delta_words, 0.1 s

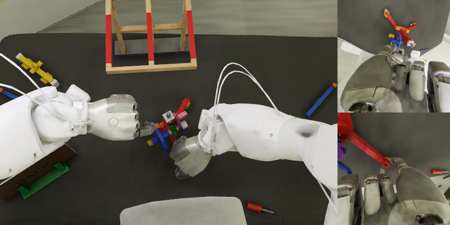R 53 964 180, -13 97 21, 87 1 49, 30, tips -50 -71 197, -46 -107 197, -28 -73 100, -8 -77 94, 10 -85 84. L -75 779 236, 30 88 36, 94 -34 5, 33, tips -51 72 195, -49 113 193, -28 77 99, -7 79 94, 11 85 83. Camera 1015, 0 95 32, 100 0 0

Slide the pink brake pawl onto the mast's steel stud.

R down 3 away 1 open 3i500500500m500500500 L right 0 tipaway 0 open 3t500501500i500500500m500500500r500500500
